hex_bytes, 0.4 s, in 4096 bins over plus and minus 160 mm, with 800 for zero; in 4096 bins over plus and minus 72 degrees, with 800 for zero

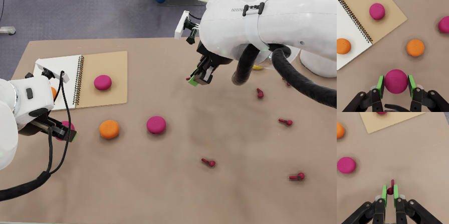R 20 628 598, -48 87 14, 28 0 96, 16. L -292 624 450, 19 91 35, 87 1 -50, 49. Camera 694, -6 78 62, 100 8 0

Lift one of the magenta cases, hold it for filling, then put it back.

7E77494F58106EE7E6FECA4BB636F46FE840A26E30
